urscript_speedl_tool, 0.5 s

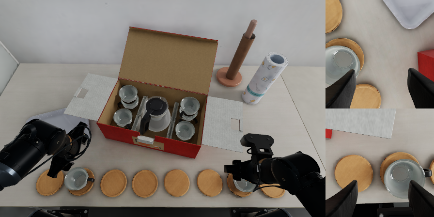R 259 580 145, -2 97 25, 100 4 -8, 61. L -273 574 202, -13 97 19, 37 -13 92, 62. Camera 718, 1 84 54, 100 -1 0

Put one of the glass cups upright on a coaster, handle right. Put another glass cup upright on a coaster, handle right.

speedl(in_tool([0.154, -0.103, -0.005, 0.04, 0.22, -0.07]), a=5) # right
rq_move(96) # right
speedl(in_tool([0.006, 0.218, -0.008, -0.27, -0.07, 1.15]), a=5) # left
rq_move(95) # left
